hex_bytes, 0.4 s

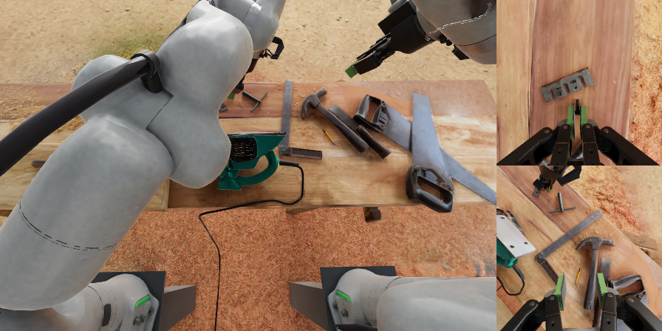R 266 421 449, -33 90 29, 67 0 74, 45. L -46 674 572, -35 92 -19, -8 17 98, 10. Camera 694, 2 91 40, 100 -2 0

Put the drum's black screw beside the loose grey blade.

8008008008008008007D4800800800800800800FF0
